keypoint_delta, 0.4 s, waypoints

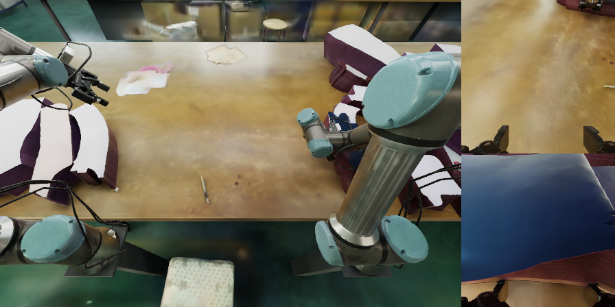R 494 750 548, 63 78 0, 2 -1 -100, 88. L -463 456 592, 58 79 19, 32 0 -95, 88. Camera 762, 0 81 58, 100 0 0

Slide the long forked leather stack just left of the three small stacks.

R531494497498500501503502510 L500500500499500504501500496
